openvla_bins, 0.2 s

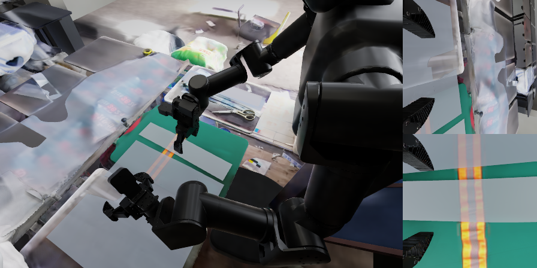R -65 51 914, -3 62 79, 52 -66 54, 105. L -266 185 655, -67 -4 74, 60 -63 50, 105. Camera 799, 1 -61 -79

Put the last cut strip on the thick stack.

126 131 130 129 128 128 255 128 128 128 128 128 128 255
